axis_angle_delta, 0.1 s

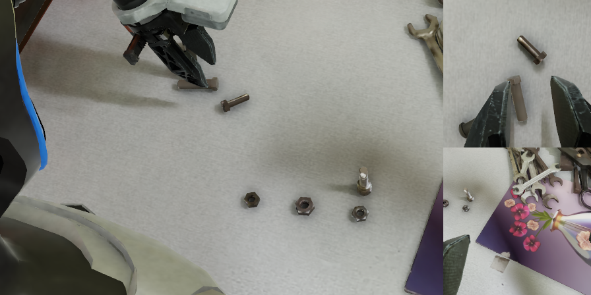R 164 -273 193, 74 34 -58, 41 -91 -2, 82. L 324 84 48, -5 -42 -91, -100 -5 8, 24. Camera -64 -220 701, 40 33 -85, 38 -91 -17

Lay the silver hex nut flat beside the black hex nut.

right position: 0.0 0.0 0.0
left position: 2.0 4.9 -1.1; rotation: 0.79 -0.25 0.56 12.8; gripper: 2.5
